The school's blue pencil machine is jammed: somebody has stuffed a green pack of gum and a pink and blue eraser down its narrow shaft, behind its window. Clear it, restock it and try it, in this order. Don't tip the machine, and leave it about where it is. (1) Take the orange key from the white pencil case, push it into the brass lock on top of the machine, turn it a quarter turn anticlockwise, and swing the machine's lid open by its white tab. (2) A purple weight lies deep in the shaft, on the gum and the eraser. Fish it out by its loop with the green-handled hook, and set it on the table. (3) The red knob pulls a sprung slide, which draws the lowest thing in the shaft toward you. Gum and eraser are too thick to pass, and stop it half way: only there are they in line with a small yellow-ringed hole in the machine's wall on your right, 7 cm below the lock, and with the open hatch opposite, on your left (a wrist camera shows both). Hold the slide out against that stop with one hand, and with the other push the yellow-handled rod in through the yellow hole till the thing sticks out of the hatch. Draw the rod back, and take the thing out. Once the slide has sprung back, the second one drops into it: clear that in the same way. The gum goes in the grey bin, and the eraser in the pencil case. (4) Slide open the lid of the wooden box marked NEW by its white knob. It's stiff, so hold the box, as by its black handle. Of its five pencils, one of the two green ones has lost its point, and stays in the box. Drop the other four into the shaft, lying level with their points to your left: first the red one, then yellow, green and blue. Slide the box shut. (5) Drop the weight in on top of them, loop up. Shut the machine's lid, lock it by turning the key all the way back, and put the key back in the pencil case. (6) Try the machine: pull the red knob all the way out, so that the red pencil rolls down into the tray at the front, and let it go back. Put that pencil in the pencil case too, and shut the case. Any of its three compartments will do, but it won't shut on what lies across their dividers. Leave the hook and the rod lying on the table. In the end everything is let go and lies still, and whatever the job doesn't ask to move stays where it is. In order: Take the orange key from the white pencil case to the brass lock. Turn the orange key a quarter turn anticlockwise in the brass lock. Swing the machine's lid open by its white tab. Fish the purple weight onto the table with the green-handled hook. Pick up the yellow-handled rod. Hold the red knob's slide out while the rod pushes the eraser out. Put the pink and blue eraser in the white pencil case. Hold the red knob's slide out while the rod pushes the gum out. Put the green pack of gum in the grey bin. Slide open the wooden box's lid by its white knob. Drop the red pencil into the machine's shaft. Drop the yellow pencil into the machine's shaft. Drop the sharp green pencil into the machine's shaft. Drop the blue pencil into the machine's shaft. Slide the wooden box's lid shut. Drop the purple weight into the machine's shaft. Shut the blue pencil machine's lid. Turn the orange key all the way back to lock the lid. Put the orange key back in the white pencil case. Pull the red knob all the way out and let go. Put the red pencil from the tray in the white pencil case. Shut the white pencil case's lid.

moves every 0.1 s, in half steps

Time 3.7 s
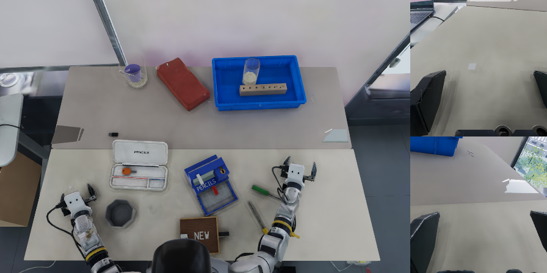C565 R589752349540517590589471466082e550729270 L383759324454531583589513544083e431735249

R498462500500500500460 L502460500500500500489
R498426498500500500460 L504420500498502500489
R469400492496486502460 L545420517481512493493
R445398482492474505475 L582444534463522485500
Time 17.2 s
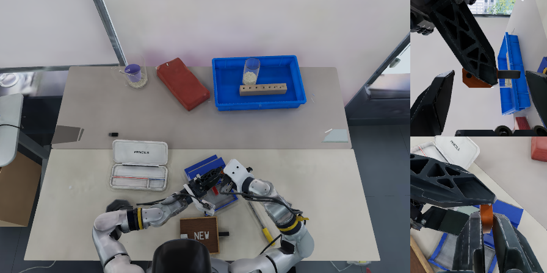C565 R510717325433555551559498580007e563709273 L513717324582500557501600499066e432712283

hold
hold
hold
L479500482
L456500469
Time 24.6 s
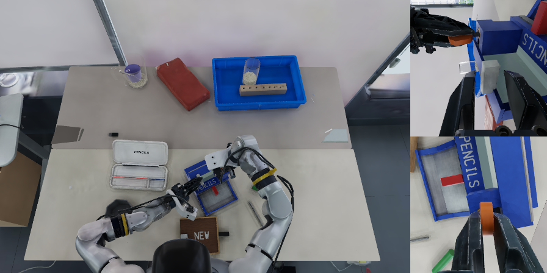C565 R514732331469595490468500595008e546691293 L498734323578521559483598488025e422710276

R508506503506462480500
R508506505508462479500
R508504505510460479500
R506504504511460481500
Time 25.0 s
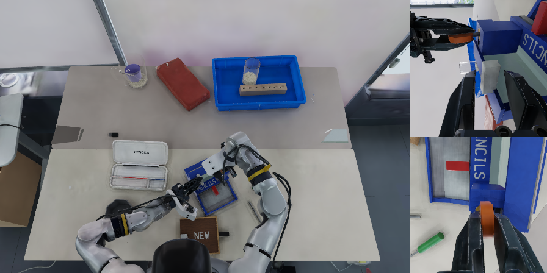C565 R515732331482598489446500584008e543690295 L498733323578521559483598488025e422710276

R504504504511460481500
R502504504509474487500
R500500500500500500500
R500500500500500500500
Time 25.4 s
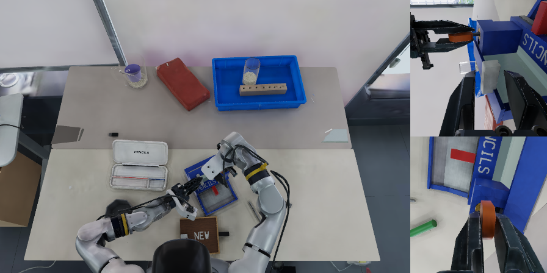C565 R515732331489599491436500577008e542688295 L498733323578521559483598488025e422710276

hold
hold
hold
R498500502500518500518 L500500500500500500492
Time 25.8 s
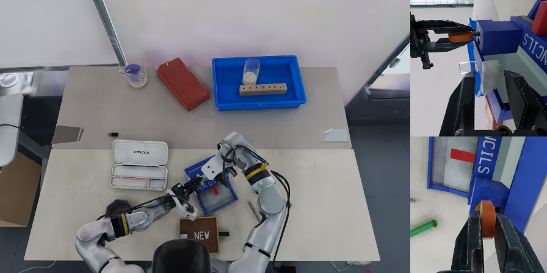C565 R515732331489599491436500577011e542688295 L498733323578521559483598488024e422710276

R498500502500538500518 L500500500498500500492
R498498502500536502512 L500496502491498491500
R496494502502520502500 L500492502481496485500
R498468504502506502500e496468498 L498484504464492473500
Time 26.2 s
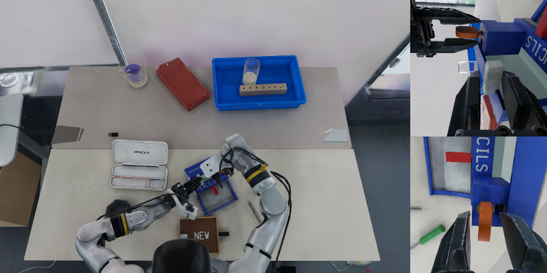C565 R516733331490599492448501586026e543687294 L498732323578521558488598481018e422710276

R500442506e492456495 L496480506453488464500
R508426503502506504500 L493472512439484455500
R518428499502514504500 L489468517432482451500
R547458490512534499500 L486468523426482444500
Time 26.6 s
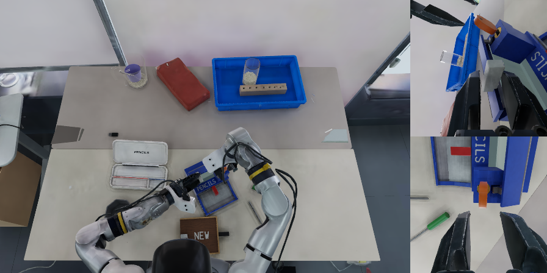C565 R519721332490599496452498588026e545680292 L497728325578522558515585449018e422711274

R570492479523552494500 L484470527422480440500
R583532468527566488500 L481474535420478438500
R572546471529566484500e555488442 L479478537418478440500
R570556477531566482500e539498457 L479486539420478440500
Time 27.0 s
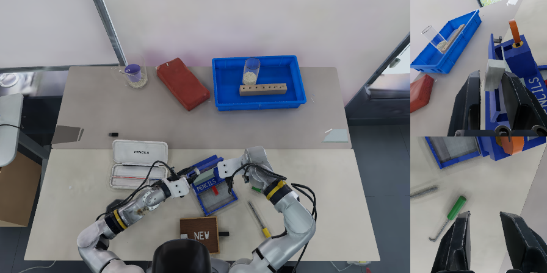C565 R533726327498599514487486598026e556677282 L495724330579521558546543422018e423714274

R572562477529568484500 L477492538420478442500
R568570477529568486500 L477502538422478442500
R570572477531570484500 L475506538424480444500
R566570481533570484500 L477512532426480444500
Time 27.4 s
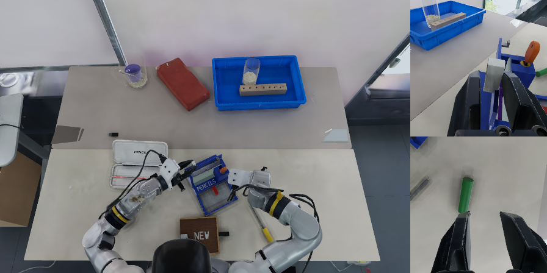C565 R545740323516595528524469592026e560681279 L492724336579521558561488422018e425717275

R561566485533568484500 L477516532426480446500
R535534495523544490500 L482518527430482449500
R514502505514522495500 L484522525434484451500
R503484512510506499500 L487520517443486458500
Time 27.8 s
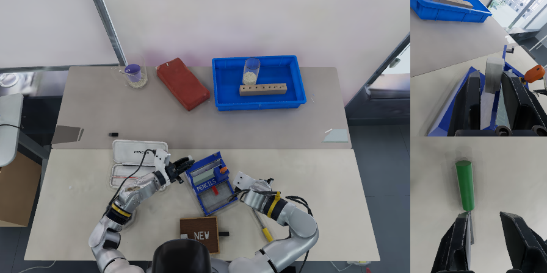C565 R551748321529590533542457580026e561688280 L490727340578521559559443442018e428719276

R502492504 L489518513453488464500
R500494504 L492512505472492478500e512516497
R502494502 L496506502485496489500e508512497
R502496502 L496502500494498496500
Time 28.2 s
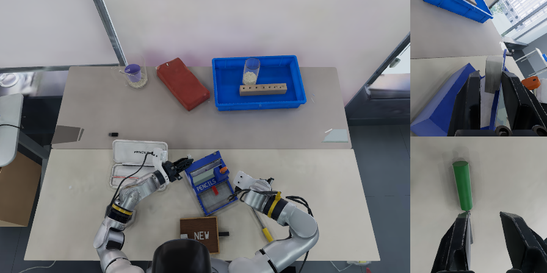C565 R551747321529590534543456579026e561688280 L489729341578521559553428455018e430722275

hold
hold
hold
hold
R500504500487498507500 L500502500500500500509
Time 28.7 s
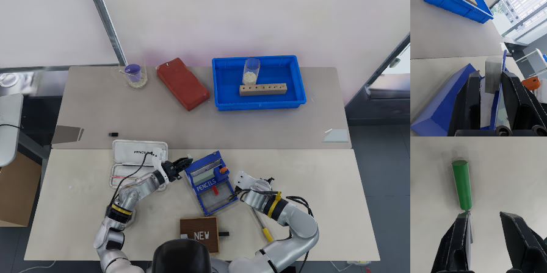C565 R551747321528590533543458580026e561687280 L489729342578521559553428456019e430722275

R500510500477496514500 L500502500500500500509
R508514505471492516500 L483496485502502502505
R510520501467492518500 L464490469
R510518501467490516500 L465484455515506515500
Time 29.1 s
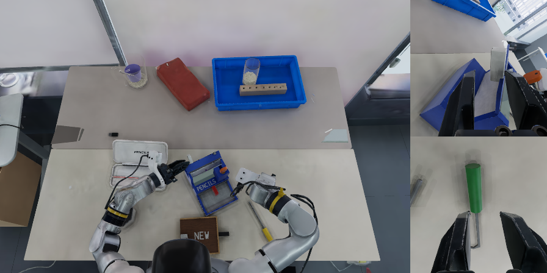C565 R551749321516597517544478587026e560686280 L484730339577523559555429456026e427722272

R510518501467490516500 L475482454528510528500
R508526501469490516500 L495486458541514541500e478496474
R510534503473492514500 L501492464547514548500e483496481
R508542503483494507500 L506496468548514552500
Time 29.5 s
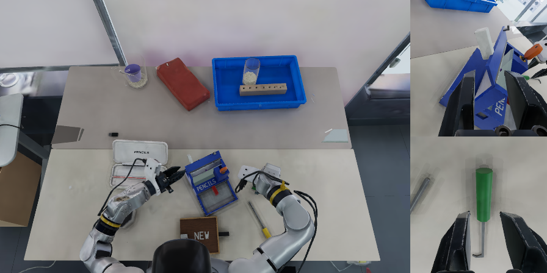C565 R551754321505600500541498591026e558688283 L482728332576528559565454439026e422720268

R510544503494498502500 L506500468548512554500
R508536501 L506504468548512554500
R506528502 L506506468548512554500
R502516502 L502502480533508535500
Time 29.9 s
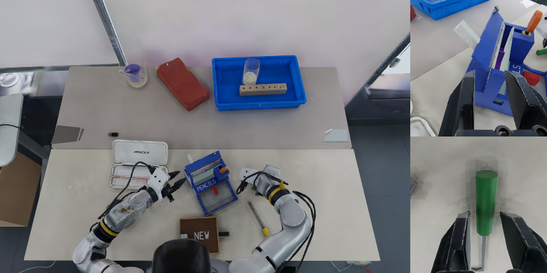C565 R552760321505600498540500592026e557691285 L483729326571534562567493426026e419718266

R500508502 L501500490517504517500
L498500500506500504500
hold
L496500502
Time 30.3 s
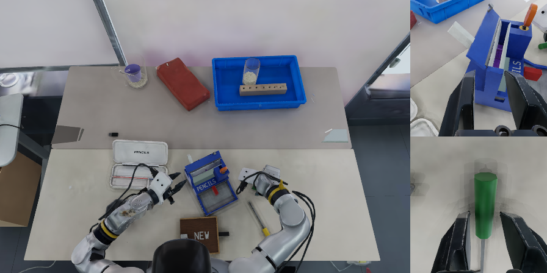C565 R552760321505600498540500592026e557691285 L483729326571534562566499425026e419717265

hold
hold
hold
hold
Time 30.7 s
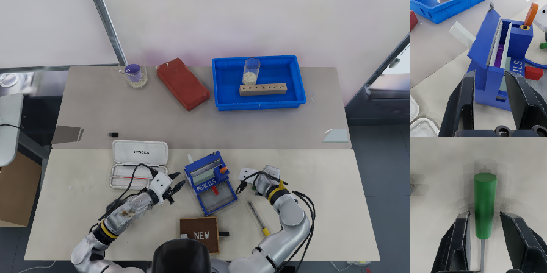C565 R552760321505600498540500592026e557691285 L483729326570534562567500425026e419717265

R502500500498500498481
R502500500498500498481
R502500500500500498491
R502500500500500500493
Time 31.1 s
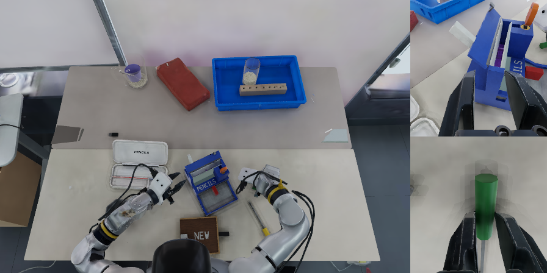C565 R552761321505600498540500592015e557692285 L483729326570534563567500425026e419717265

R502500498500500500493
R502500498500500500493
hold
hold
R498470500
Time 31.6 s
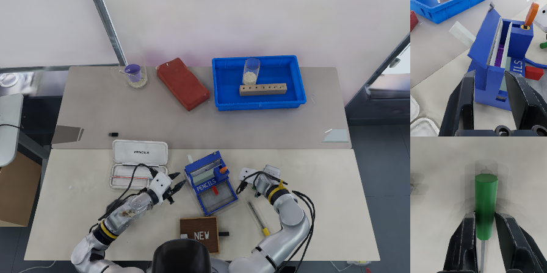C565 R552760321505600498540500592015e557691284 L483729326570534563567500425026e419717265

R498440500
R488412505511494509490
R479404508521488518490
R463396513536482533490
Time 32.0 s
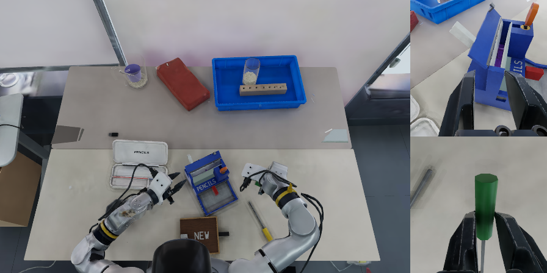C565 R551745322499600506539495592015e561684278 L483729326570534563567500425026e419717265

R440390524547474546490
R428386527554476554490
R426380528556482558490
R422376528556490560490
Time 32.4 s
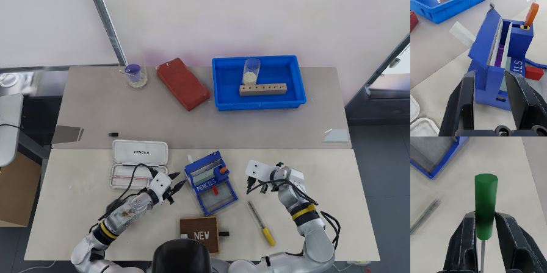C565 R543727325469589534536478591015e566680266 L483729326570534563567500425026e419717265

R426372528555498562490
R426372526551506564490
R430370525547514566490
R428374523541522567490
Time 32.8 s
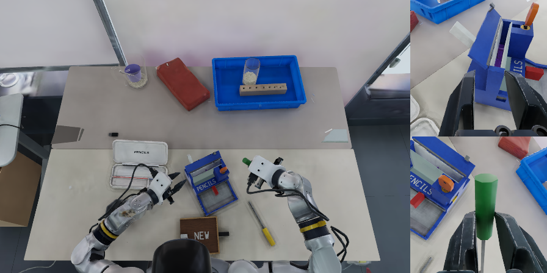C565 R533706330446559560552468579015e567678258 L483729326570534563567500425026e419717265

R426378522537528569490
R408410525529534568490
R396440528521538566490
R390484526511540561490
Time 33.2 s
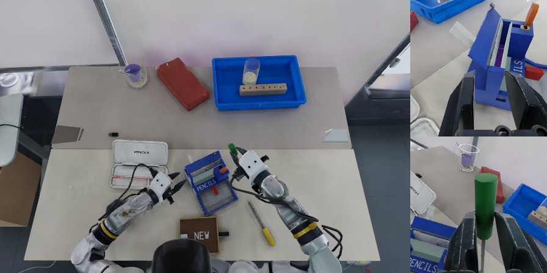C565 R517693335445525579577480560015e567679260 L483729326570534563567500425026e419717265

R398514524504544556490
R437534515501532540490
R469536508502518524490e490538549
R500534506505510510490e500536520
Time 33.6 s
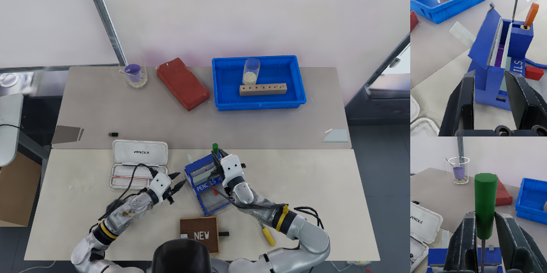C565 R507702337456518588589499545015e565682272 L483729326570534563567500425026e419717265

R492526501508500505490
R492492501514498503490
R494492502508498501490
R496492500
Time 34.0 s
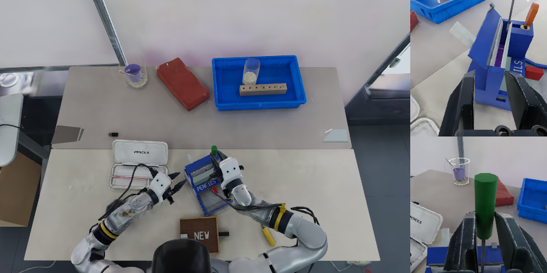C565 R506704337455515588589498545015e565686273 L483729326570534563567500425026e419717265

R496494500
R496494500
R496494500
R496494500
R498494500
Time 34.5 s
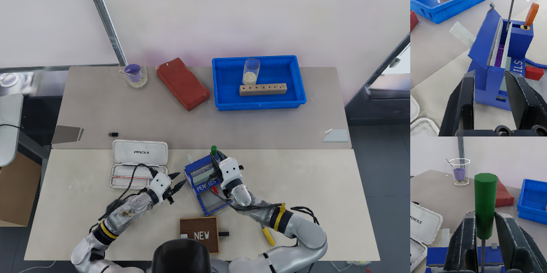C565 R506704337455514588589498546015e564686273 L483729326570534563567500425026e419717265

R498496500
hold
hold
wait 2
R500506502
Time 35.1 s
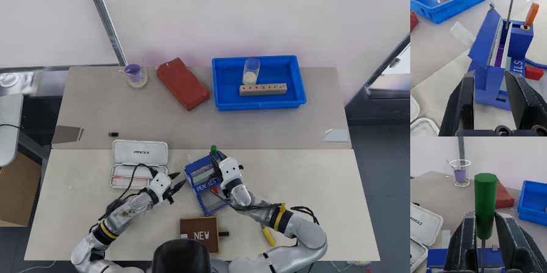C565 R506703337455514588589498546015e564686273 L483729326570534563567500425026e419717265

R500512502
R500514502
R502516502
R502518502
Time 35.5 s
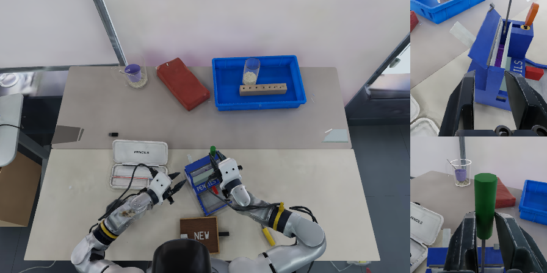C565 R505705337454513588589498546015e564687274 L483729326570534563567500425026e419717265

R502516502
R502518500
R502518500
R502518500
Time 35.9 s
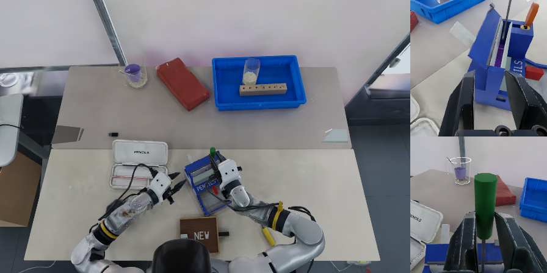C565 R505708337454513588589498546015e564688275 L483729326570534563567500425026e419717265

R502516500
R502518500
R502518500
R502518500
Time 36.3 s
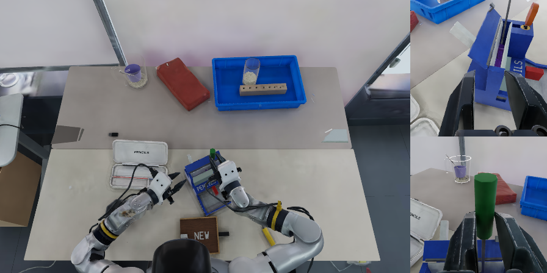C565 R505710337454513588589498546015e564690275 L483729326570534563567500425026e419717265

R502518500
R502518500
R502518500
R502518500
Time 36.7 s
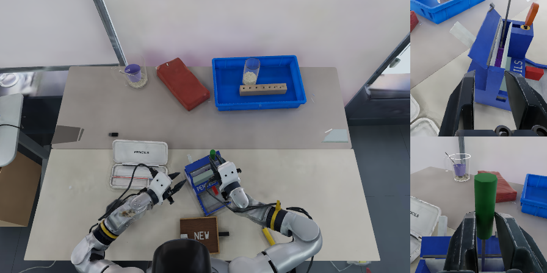C565 R505713338455513588589498546015e564691276 L483729326570534563567500425026e419717265

R502516500
R502512498
R502508498
R500506498
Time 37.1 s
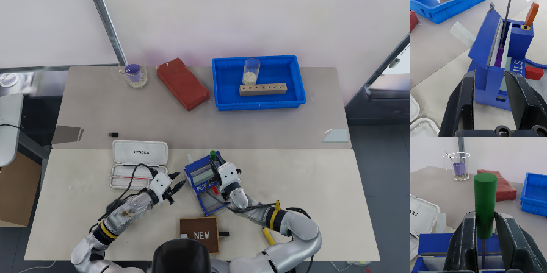C565 R506714338455513588589498546015e563692276 L483729326570534563567500425026e419717265

R500504500
R500504500
R502504498
hold
hold
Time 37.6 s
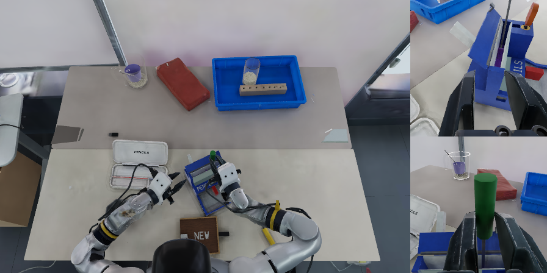C565 R506714337455513588589498546015e563692276 L483729326570534563567500425026e419717265

hold
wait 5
R494500498
R490500495
R484500493
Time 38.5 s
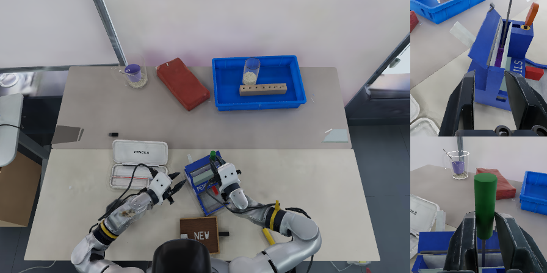C565 R505715337456514589589498545015e563692276 L483729326570534563567500425026e419717265

R481500491
R479498490
R481498491
R484498493
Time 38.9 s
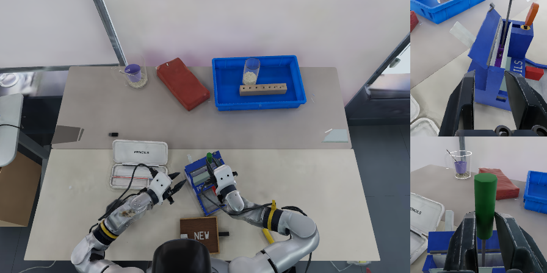C565 R503715336456514589589498545015e563693278 L483729326570534563567500425026e419717265

R490498495
R494486498
R496472498
R498460500
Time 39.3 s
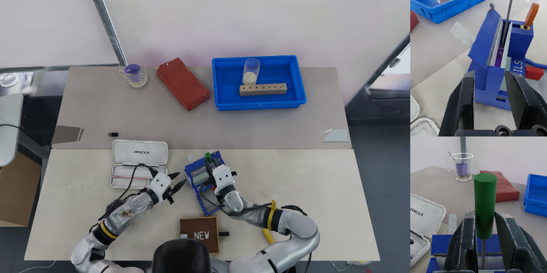C565 R502712335455513589589497545015e563691277 L483729326570534563567500425026e419717265

R500454502
R500448502
R502446500
R500442500
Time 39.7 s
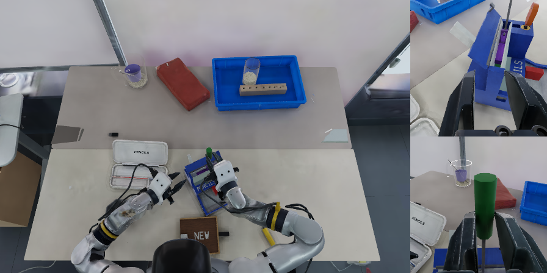C565 R503703336456513589589496545015e563686275 L483729326570534563567500425026e419717265

R498436500
R498458500
R500484500
hold
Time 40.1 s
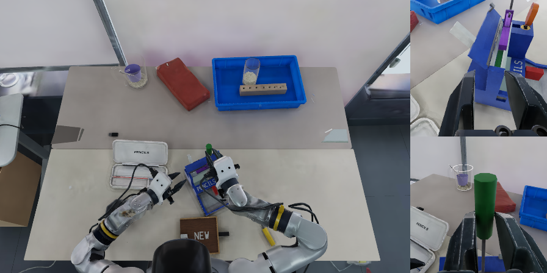C565 R503696335455514588589497546015e564683274 L483729326570534563567500425026e419717265

R500496502
R500496502
R500496502
R500498502
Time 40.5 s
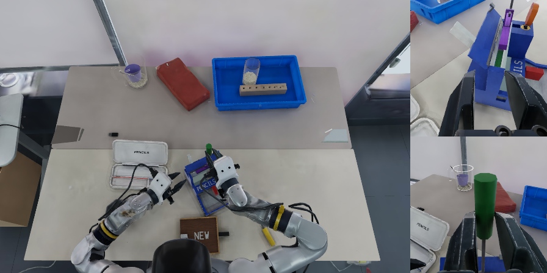C565 R502696335455514588589497546015e564683273 L483729326570534563567500425026e419717265

hold
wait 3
R531500514
R562500527
R588498535
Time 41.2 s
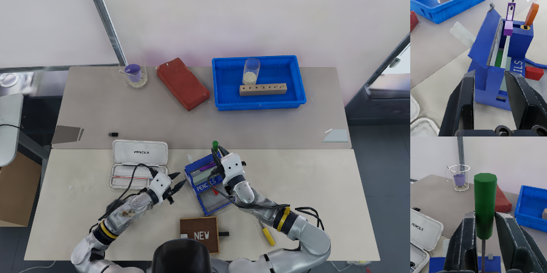C565 R509696338455514588589498546015e565682270 L483729326570534563567500425026e419717265

R588500535500502502490
R588500535
R587500537
R588514527
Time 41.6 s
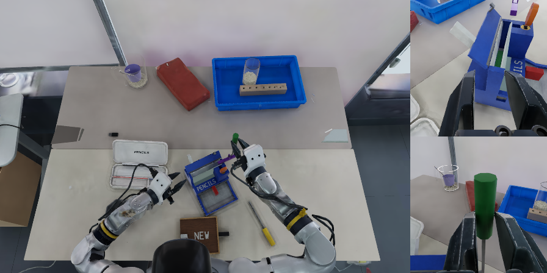C565 R523696344455514588589498546015e567682265 L483729326570534563567500425026e419717265

R585530514
R569552491
R548564474
R535572463
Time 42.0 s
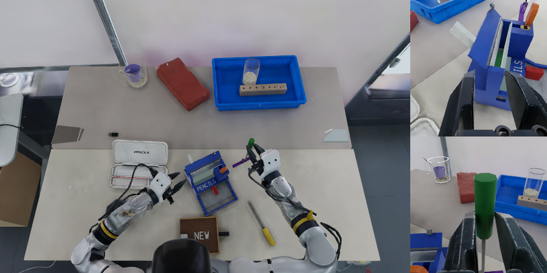C565 R535707343456515589590500544015e568683263 L483729326570534563567500425026e419717265

R529570460
R527570462
R525570464
R518566475 L528488474493518514500
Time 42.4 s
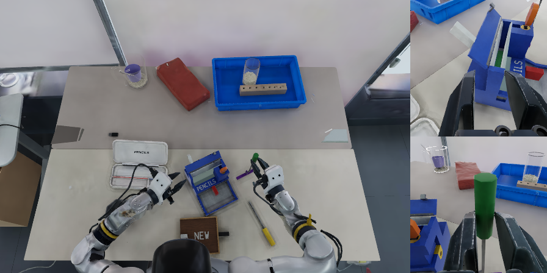C565 R539720337456514588589500545015e568687263 L483728326570535562566501425026e419716267

R511560487 L554476446486534527500
R508546495 L579486432479548539500
R506536494 L583504436475548542500
R508526497 L588530456473548544500
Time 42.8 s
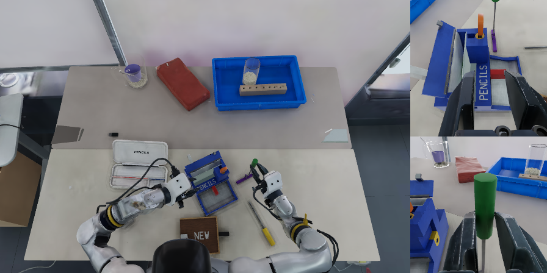C565 R540727336455512588589500545015e568692266 L498722317576552539542507409026e426707280

R504526496 L588544477471544544500
R504520496 L591552491472544546500
R506512494 L588552505478540547500
R514508499 L551538510488524531500
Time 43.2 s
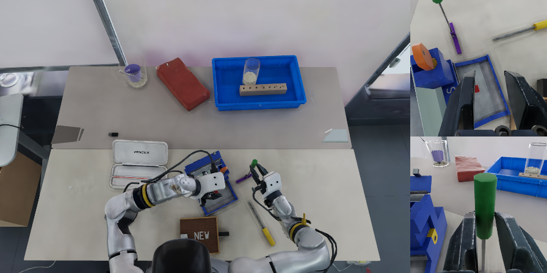C565 R540729336455512588589499546015e568694267 L515728312568573509512501401026e444698293

R522508502 L513524515495506516500
R530508506 L493512514498496506500
R531508510 L500500506
R531506510 L500500506
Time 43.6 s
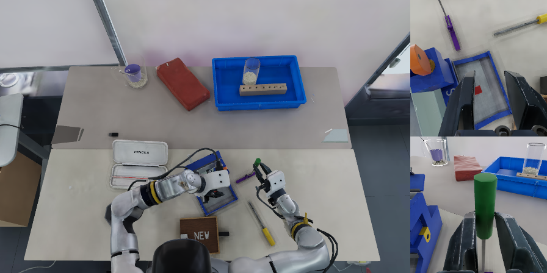C565 R543730337454512588589499546015e568695267 L516730314564576507512499401026e448696294

R531506510e503508492 L500498504
R527504508 L500498504
R517498507
R514474507
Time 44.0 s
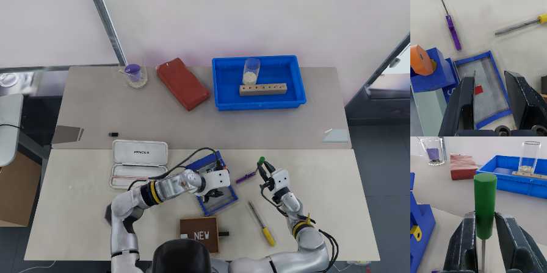C565 R546730339454512588589499546015e568695266 L516730314564577507512500401026e448696294

R514460503
R514446503
R512446503
R510468501
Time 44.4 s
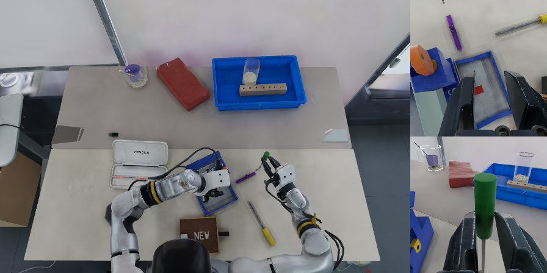C565 R548721340455512588589498546015e569690264 L516730314564577508512500401026e448696294

R506488500
R504500498
R504500498
R506498498
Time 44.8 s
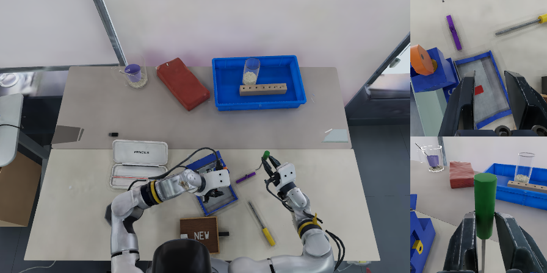C565 R548720340455513588589499546015e569689264 L516730314564577508512500401026e448696294

R506498498
R504500500
hold
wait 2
R507520488479490480490
